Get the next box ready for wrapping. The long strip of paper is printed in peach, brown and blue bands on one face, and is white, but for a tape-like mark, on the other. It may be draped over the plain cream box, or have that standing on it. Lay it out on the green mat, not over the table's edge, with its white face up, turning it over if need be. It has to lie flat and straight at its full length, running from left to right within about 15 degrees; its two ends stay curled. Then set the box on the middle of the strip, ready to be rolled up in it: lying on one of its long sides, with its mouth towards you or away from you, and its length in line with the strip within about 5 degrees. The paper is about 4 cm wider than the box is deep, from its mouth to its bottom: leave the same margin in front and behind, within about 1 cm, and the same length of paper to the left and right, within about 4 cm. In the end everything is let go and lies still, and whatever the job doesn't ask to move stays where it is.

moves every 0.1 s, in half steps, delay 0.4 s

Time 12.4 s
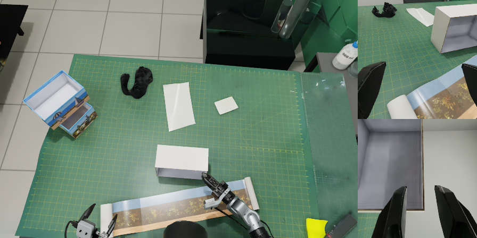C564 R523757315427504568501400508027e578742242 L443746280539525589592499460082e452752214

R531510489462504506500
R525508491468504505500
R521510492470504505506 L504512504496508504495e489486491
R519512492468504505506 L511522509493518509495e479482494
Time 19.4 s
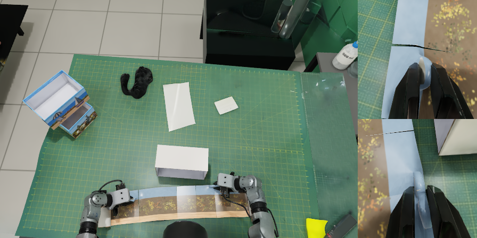C564 R537786309429570512516499599012e571737263 L457786293568572514519501402010e431737246

L500502498
hold
hold
R503500488500496500490 L501502492500504500490
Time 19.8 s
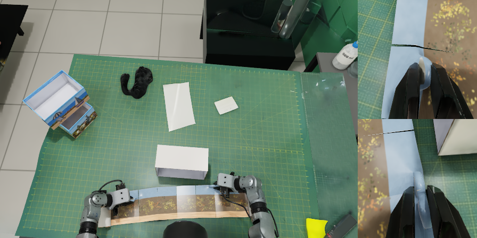C564 R537786309429570513516498599012e571737262 L457786293568572514519501402010e431737246

R504500476500490500490 L501500488500508500490
R503500472500488500490 L501500486500510500490
R504502461496486498490 L500500482498512500490
R504502455494484499490 L500502480498512500490
R502502456492484499490 L498502482498510500490
R500502456494482501490 L498500484500510502490
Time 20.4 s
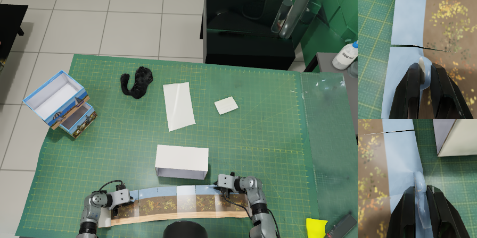C564 R537785308429569514515495599011e572737261 L457786292569571513517502401010e431737246

R500500456494482501490 L499498486502510502491
R500500458496482500490 L499498488502512502491
R499498470496486500490 L497496494502508502532
R496496482496490502491 L496498498502504502532e496488504
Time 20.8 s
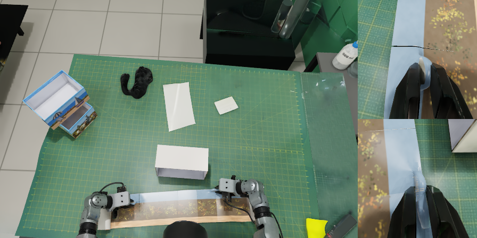C564 R538786303429570510510496599010e575737258 L457786289570571508511500401010e431737245

R497498486496492502491 L496498500502502502525e496488504
R497496488496492502491 L500498502502502500506
R497496490498494502491 L502496504
R497498490498494502491 L500496504
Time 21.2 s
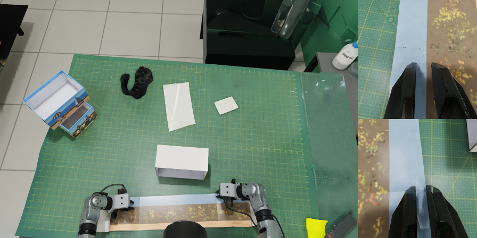C564 R539786299429570506505497600010e576737256 L457786287570571504507500400034e430736245

R495496494
R497498494 L499494508
L499490514
L498488516
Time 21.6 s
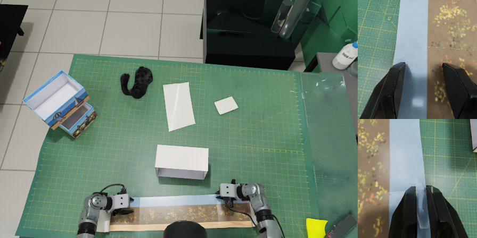C564 R539786298429570504504498600009e576737256 L457786287570571504506500400040e430735246

Re505490506 L497490512
Re505488506 L497492508
L497496510
R496500502 L497500512
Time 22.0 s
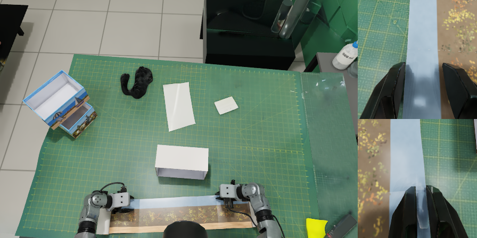C564 R539786298428570503502498600009e576737256 L457784289570571505506502400040e430735247

R500498504 L499504512
R500498504 L499508508e501494514
L499508506e499492514
L498506504
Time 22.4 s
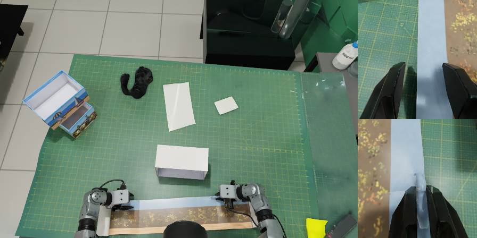C564 R538786297428570502501498600009e577736256 L457783292570571506506502400040e431735249

L500506504
L499506506
L501508508
L501510506
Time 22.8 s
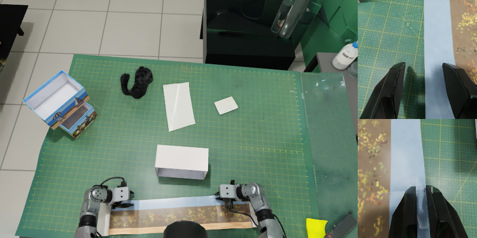C564 R538786297428570502501498600009e577736256 L457783293570571504506501400040e431735251

L498512504
L498512504
L498512504
L498510504
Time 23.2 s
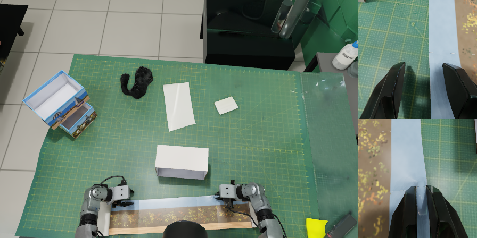C564 R538785297428570502502498600009e577735257 L457784295571570506507501400040e432736253

L498508502e501494510
L498506500e499492506
L500504498
hold
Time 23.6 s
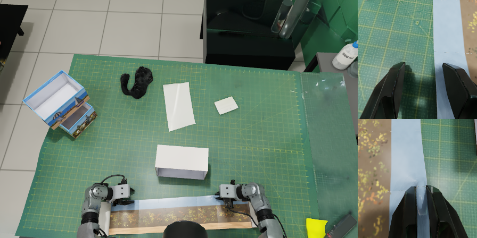C564 R538785297428570502502498600009e577735257 L457785296571570506507501400040e433737254

hold
hold
hold
hold
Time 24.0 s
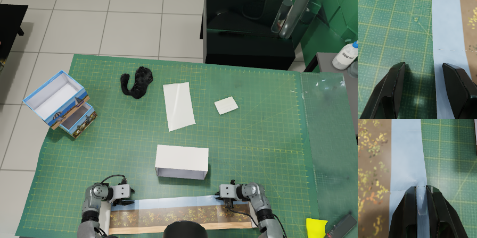C564 R538785297428570503502498600009e577735257 L457786296570571504506500400040e433736255

hold
hold
hold
hold
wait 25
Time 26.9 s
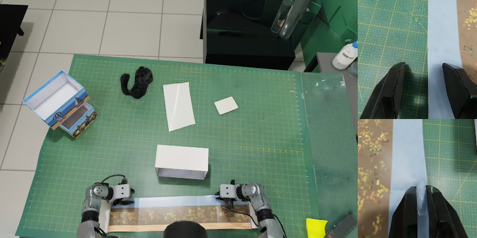C564 R538785297428570503502498600009e577735257 L457786296570571504506500400040e433736255

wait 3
L499492494
L501484488
L501488486
L505496491
L503504494
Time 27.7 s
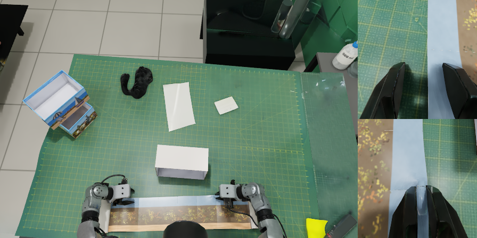C564 R538785297428570503502498600009e577735257 L457786296570571504506501400040e433736255

L501506492
L499508492
L499506492
L499506494
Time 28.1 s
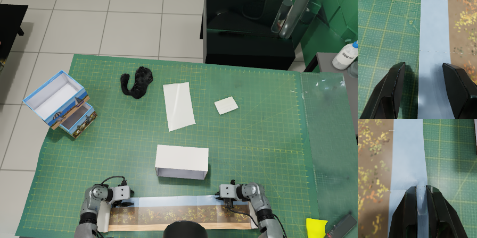C564 R538785297428570503502498600009e577735257 L457785294570571504505500400040e432734253

L500504496
hold
hold
hold
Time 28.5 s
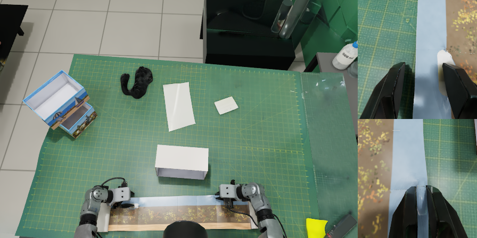C564 R538785297428570503502498600009e577735257 L457786293570571504506500400040e431734252

hold
hold
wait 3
L502490500
L504478502
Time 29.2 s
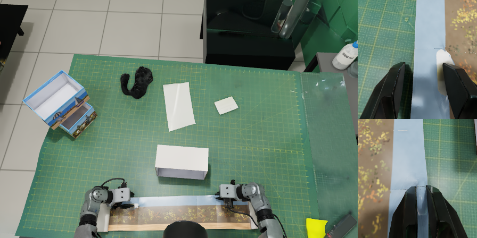C564 R538785297428570503502498600009e577735257 L457786293570571505506501400040e431734252

L507468505
L507468507
L517480506
L527488505
L533494505
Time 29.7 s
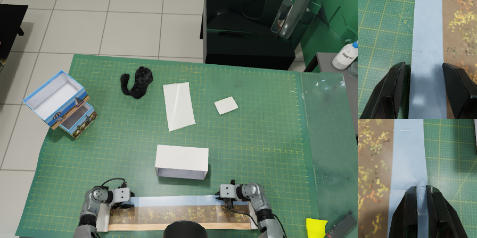C564 R538785297428570503502498600009e577735257 L457783293570572504505501400040e431733252

L531496505
L528496503
L520496504
L518500502
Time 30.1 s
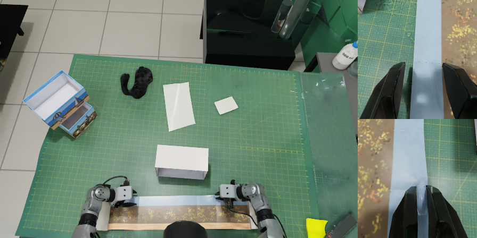C564 R538785297428570503502498600009e577735257 L461781294570571504505501400040e430731252

L517502504
L518504502
L518504502
L516504502
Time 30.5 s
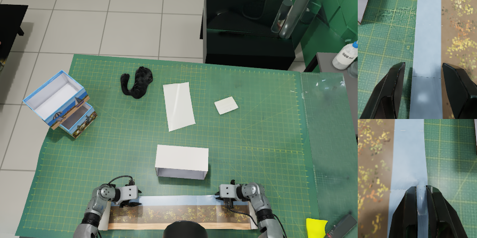C564 R538785297428570503502498600009e577735257 L465781294570571504506500400040e430731252

L516504502
L514504503
L510504501
L508506501
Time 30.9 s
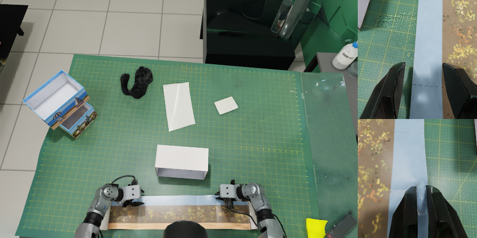C564 R538785297428570503502498600009e577735257 L468781294571571505506500400040e430732252

L506508501
L506510501
L504510502
L502510502
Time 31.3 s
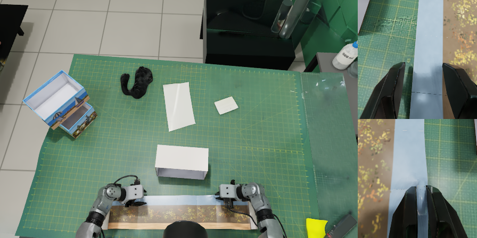C564 R538785297428570503502498600009e577735257 L470782294571571505506500400040e431733253

L502510502
L504510502
L504510504
L504510504
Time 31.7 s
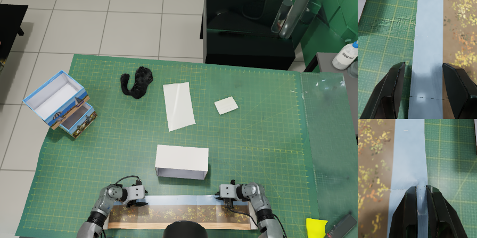C564 R538785297428570503502498600009e577735257 L471784294571571504506500400040e431734253

L502508504
L500504502
hold
hold
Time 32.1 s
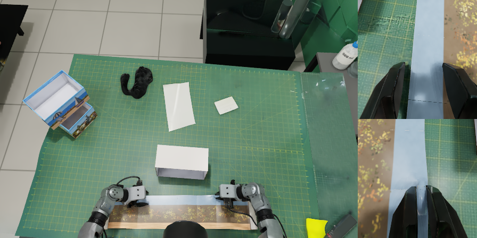C564 R538785297428570503502498600009e577735257 L472785294571571504506500400040e432735253

hold
L501500506502504502500
L501502508
L501502510500504502500
L499502508498504500500
L499502506
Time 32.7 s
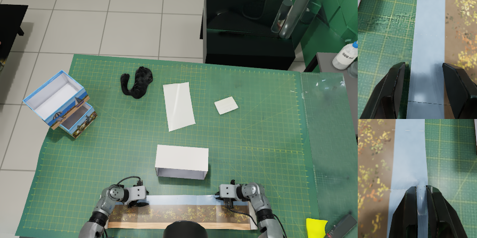C564 R538785297428570503502498600009e577735257 L472786295570571504506500400040e432735254

L498502502
hold
hold
hold
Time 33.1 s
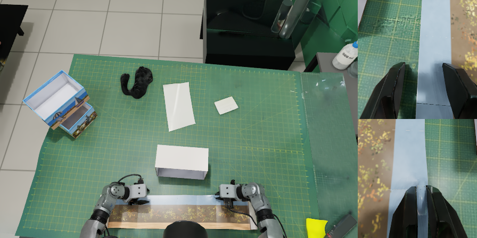C564 R538785297428570503502498600009e577735257 L472786297570571504504501400040e433736255

L500500500500502500460
L500500500500502500460
L502500500500502500473
L502500500500502500491
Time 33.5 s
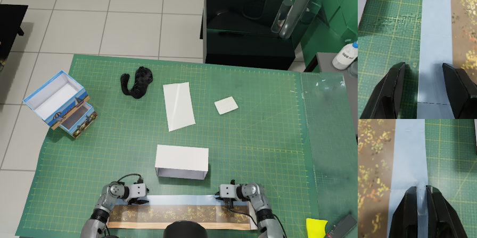C564 R538785297428570503502498600009e577735257 L472786297570571503504501400040e434736256

L500500500500500500491
L500502500500500500491
hold
hold
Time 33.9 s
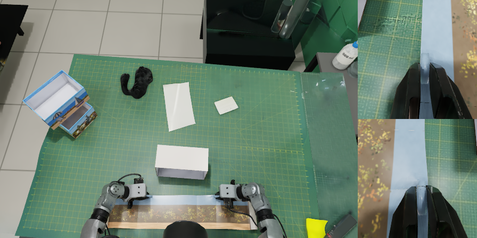C564 R538785297428570503502498600009e577735257 L472786297570571503503501400009e434736256

hold
hold
R500490504514500499491 L500488504516500500491
R501480506530500499491 L501478508532500501491
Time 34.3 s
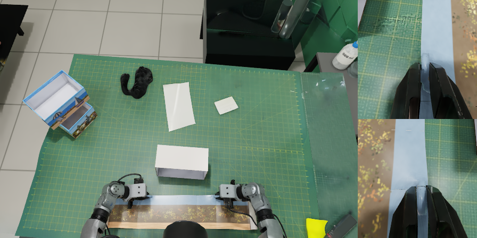C564 R538785297428570503502498600009e577735256 L472786297570571503503501400009e433736255

R499470508544500500491 L503466512544502502491
R497466512548500499491 L504460518548504501491
R497462514550498499491 L502458518548504501491
R497462514550498499491 L502458516550502499491
R499460514550498499491 L502458516548502499491
